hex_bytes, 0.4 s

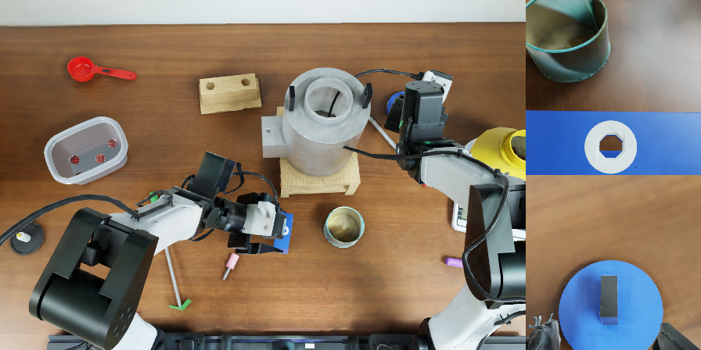R 304 805 447, 26 62 74, 94 2 -35, 37. L 23 836 189, 82 57 -12, -16 2 -99, 68. Camera 898, -1 94 35, 100 1 0

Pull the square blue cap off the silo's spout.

8008008008008008009AC7C17FE826808802808B71
